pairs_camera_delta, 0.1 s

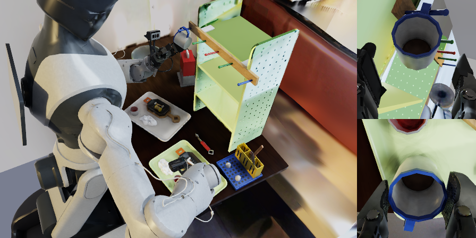R 39 288 1103, -17 38 91, 89 -35 31, 58. L -11 -312 1150, 66 -34 -67, -58 34 -74, 76. Camera 1077, 0 -65 -76

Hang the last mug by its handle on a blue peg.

R: position x=+3 y=-8 z=-7 rotation rx=+0.3 ry=+0.4 rz=-0.3 grip=-41 | L: position x=+0 y=+0 z=+0 rotation rx=-0.1 ry=-0.1 rz=-0.1 grip=+1
